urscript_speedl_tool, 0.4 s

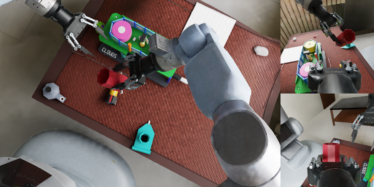R -83 909 180, -76 62 -19, -6 22 97, 52. L -125 924 288, 66 61 -43, -61 10 -79, 64. Camera 1118, 0 99 15, 100 0 0

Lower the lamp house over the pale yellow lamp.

speedl(in_tool([0.005, 0.004, 0.002, 0.01, 0.00, -0.02]), a=5) # right
rq_move(229) # right
speedl(in_tool([0.158, 0.135, 0.021, 0.44, 1.15, 0.34]), a=5) # left
rq_move(89) # left
